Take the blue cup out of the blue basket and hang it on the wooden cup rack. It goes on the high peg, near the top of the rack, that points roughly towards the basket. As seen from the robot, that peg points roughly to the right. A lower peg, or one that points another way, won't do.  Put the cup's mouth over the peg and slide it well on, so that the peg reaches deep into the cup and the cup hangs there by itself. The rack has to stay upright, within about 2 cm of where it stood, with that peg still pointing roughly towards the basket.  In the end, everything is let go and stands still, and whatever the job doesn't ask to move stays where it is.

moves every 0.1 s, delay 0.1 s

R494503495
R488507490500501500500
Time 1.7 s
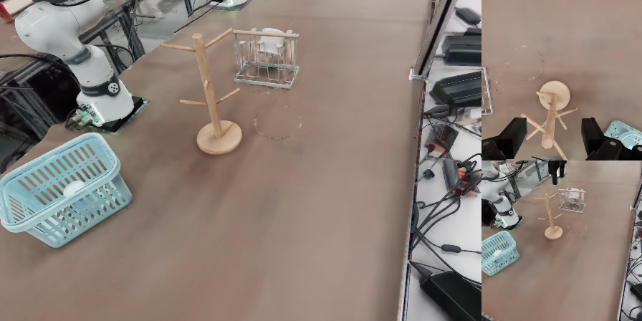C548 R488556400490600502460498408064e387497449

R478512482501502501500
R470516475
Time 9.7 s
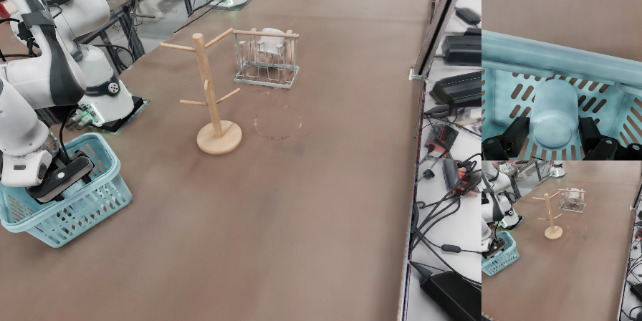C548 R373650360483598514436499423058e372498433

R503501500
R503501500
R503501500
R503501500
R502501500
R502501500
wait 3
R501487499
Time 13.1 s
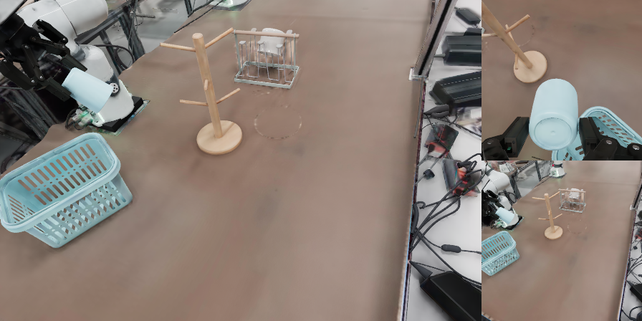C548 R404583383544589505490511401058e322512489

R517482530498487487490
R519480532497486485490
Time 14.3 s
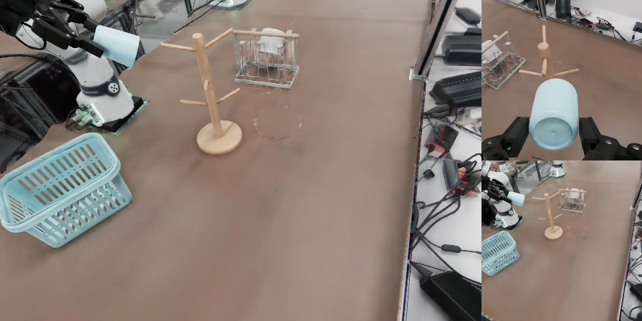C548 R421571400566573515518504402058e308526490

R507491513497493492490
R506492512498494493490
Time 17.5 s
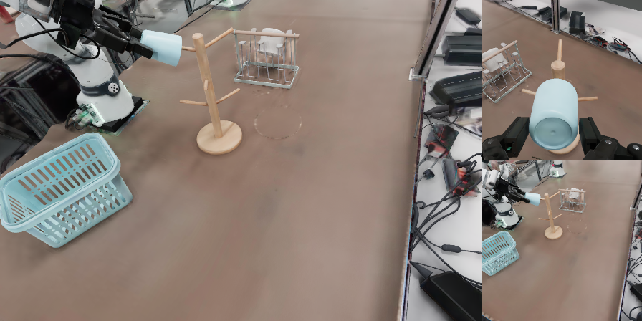C548 R441581410572567519526499404058e303525478

R507510499
R506510498499500503490
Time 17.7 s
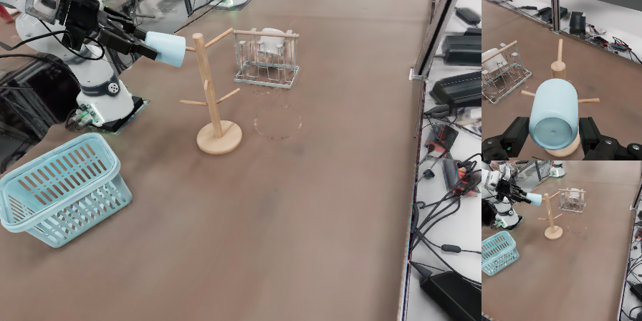C548 R442583411572567519526499404058e304524478

R507509498
R508509499
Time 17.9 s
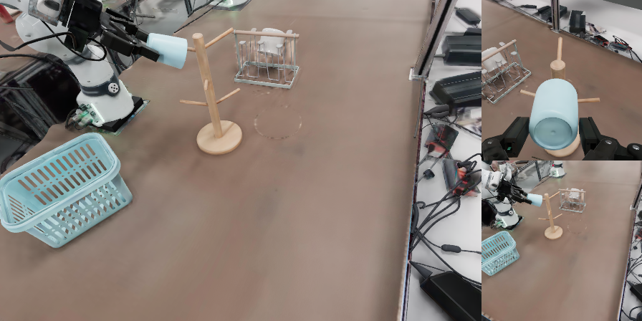C548 R443583410571568519526499404058e305523477

R509510500
R507508499
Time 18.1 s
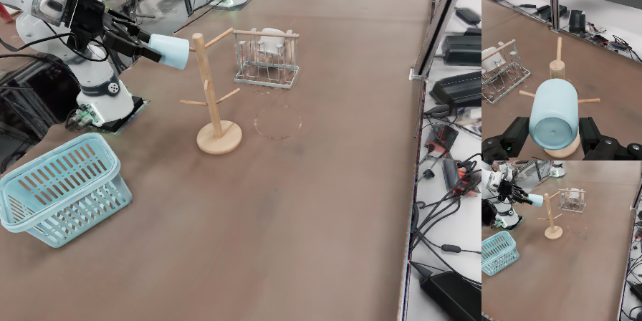C548 R444584411571568519526499403058e305522476

R504507498
R502505498
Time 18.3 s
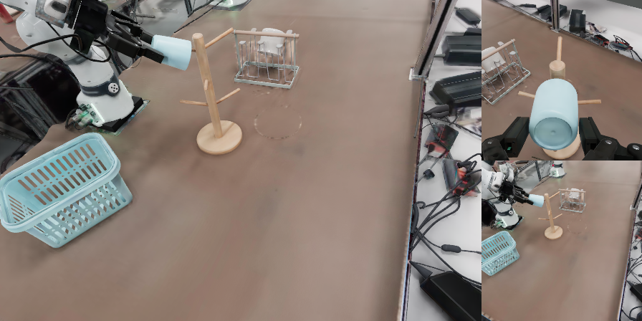C548 R445585411571568519526499404058e305522475

R501504497
R501503497
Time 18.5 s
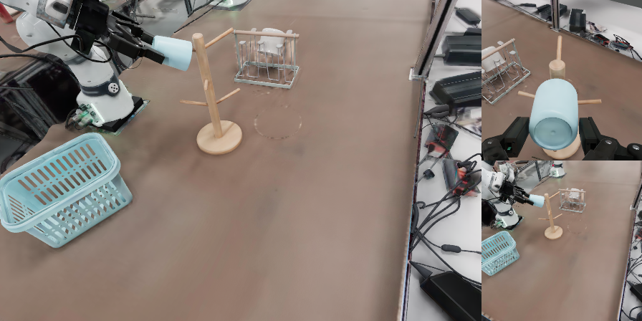C548 R445585411571568519526499404058e306521475

R501503497
R501503498
R501503498
R501503497
R500502497
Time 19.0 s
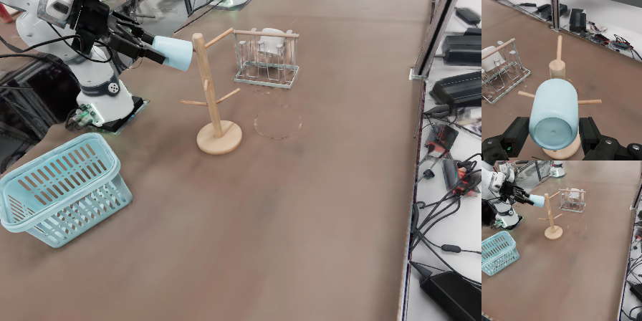C548 R445585411571568519526499404058e306521475

R500502497
R500501497
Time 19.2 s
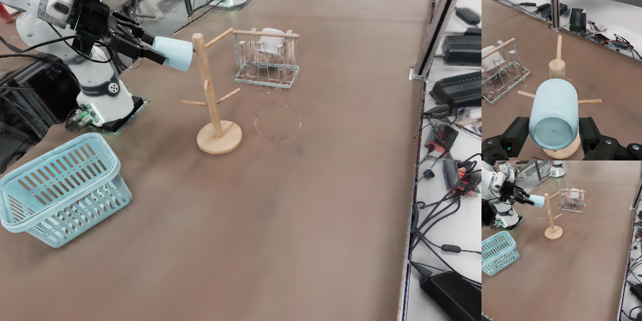C548 R445585411571568519527499404058e306521475

R500501497
R500501497
R500501497
R500501497
R500501497500500501514
R500501497500500501505
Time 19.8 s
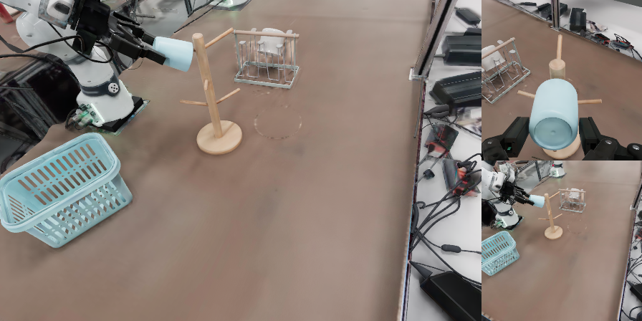C548 R445586411571568519527499404058e306521475

R499500497500500501505
R499499497
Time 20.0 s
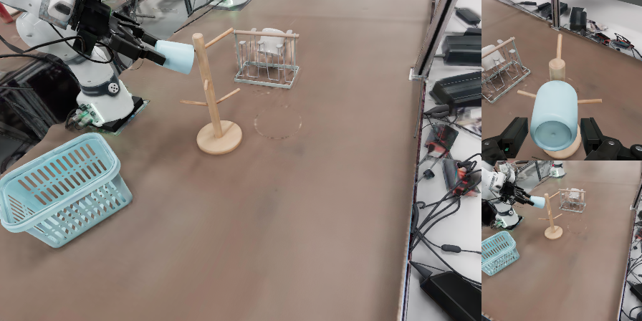C548 R445586411570569519527499404063e307520475

R499499498
R499499498
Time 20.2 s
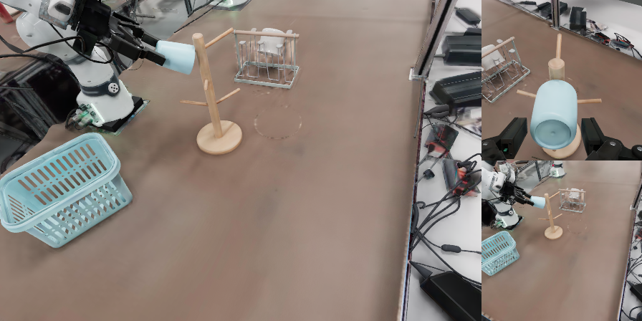C548 R445586410570569519527499404063e307520475

R499499498
R499499498
R499499498
R499499499
hold
R495496499
R491493498
R481484496
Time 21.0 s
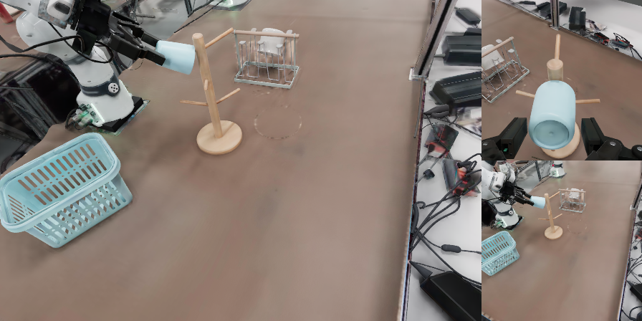C548 R445585410570569518526499403063e307520475

R473477495
R464468494
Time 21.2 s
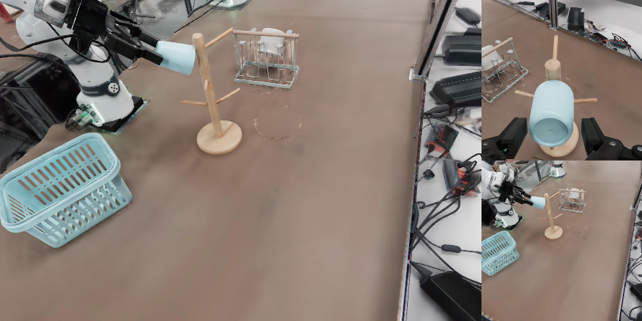C548 R443583409570569518526499403063e307520477

R457463494
R465473497
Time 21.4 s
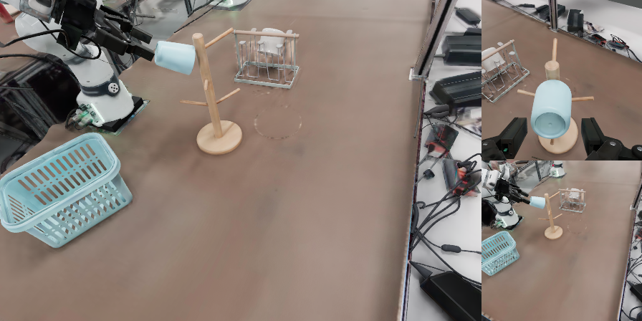C548 R439578407571568519526499403063e307522481

R475484501
R485495505
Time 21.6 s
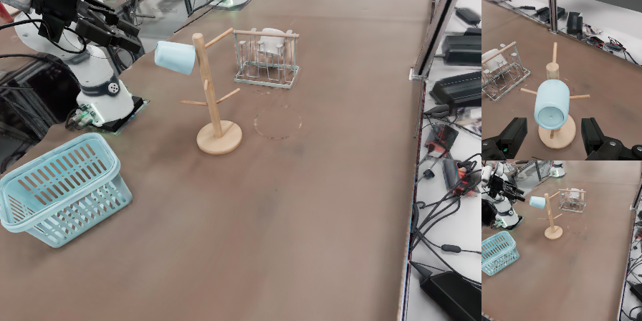C548 R435573405572568518526498403063e307524484

R490502507
R491503506
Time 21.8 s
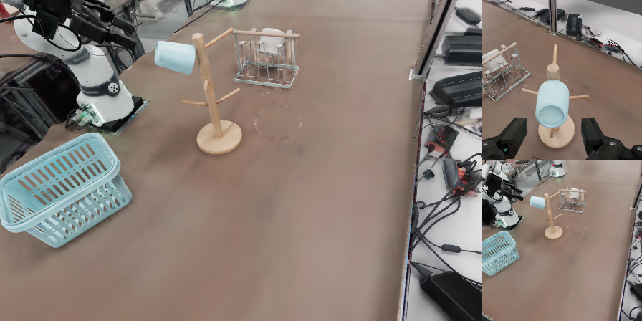C548 R435573406572567518526498403063e306524485

R491503505
R491503505
R491503505
R491503505
R491503505
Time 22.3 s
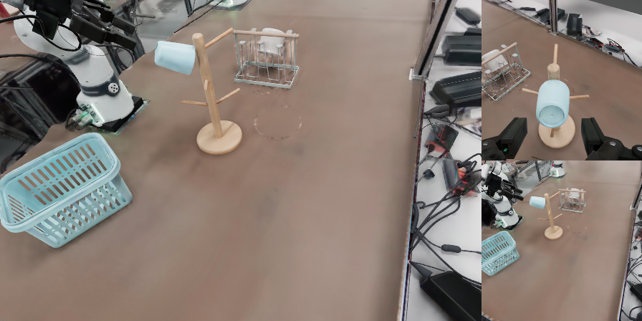C548 R435573406571568518527498404063e306524485

R493502504
R495500503
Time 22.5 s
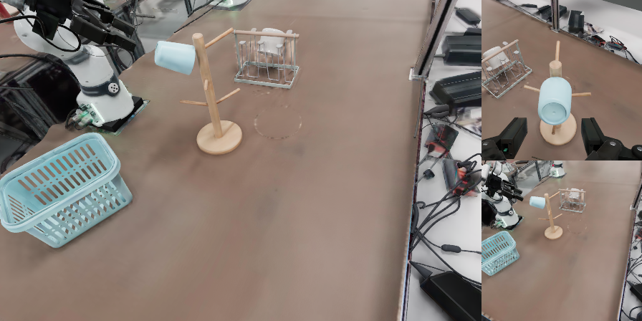C548 R433574406570569519527499404063e306525485

R497499502
R498499502
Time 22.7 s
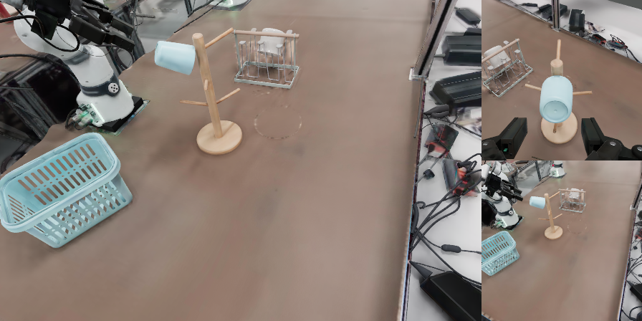C548 R433574407570569519527499404063e306525485

hold
hold
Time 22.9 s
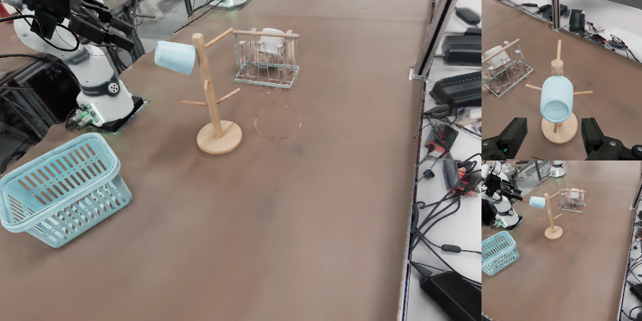C548 R433574407570569519527499404063e305526485

hold
hold
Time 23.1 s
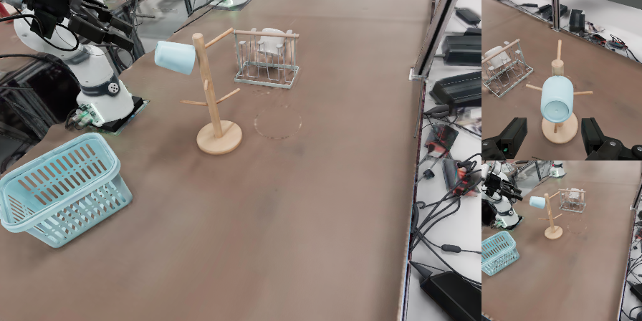C548 R433574407570569519527499404063e305526485

hold
hold
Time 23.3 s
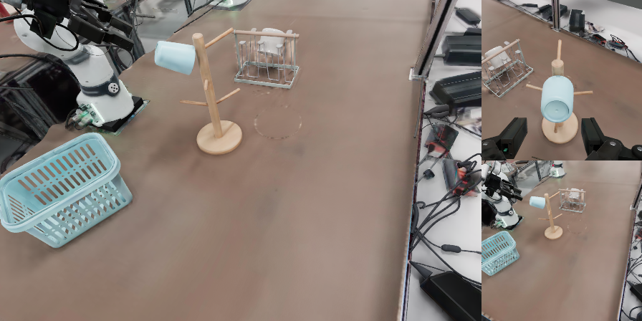C548 R433574407570569519527499404063e305526485

hold
hold
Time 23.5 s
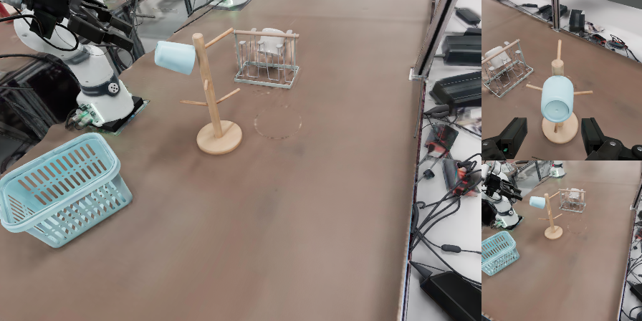C548 R433574407570569519527499404063e305526485

hold
hold
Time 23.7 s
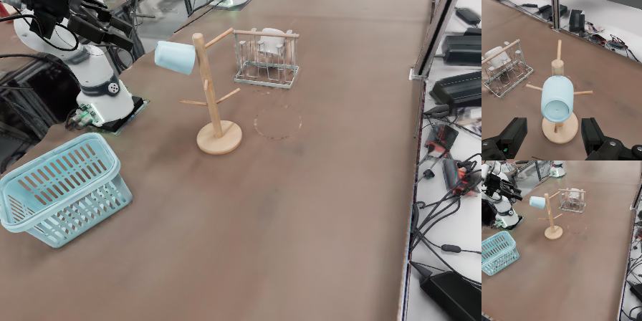C548 R433574407570569519527499404063e305526485

hold
hold
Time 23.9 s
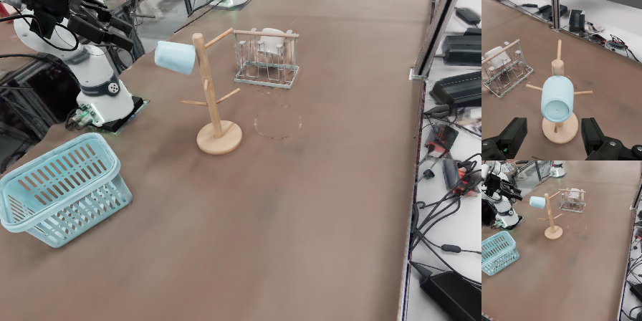C548 R433574407570569519527499404063e305526485

hold
hold
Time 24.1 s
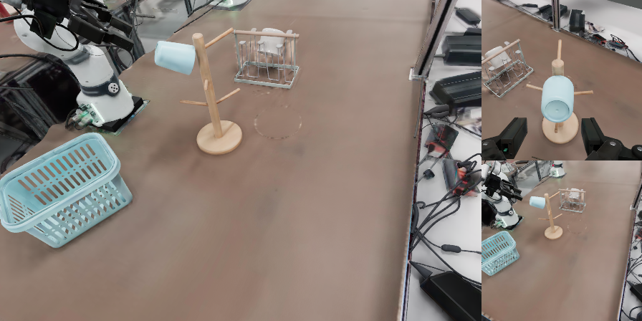C548 R433574407570569519527499404063e305526485

done
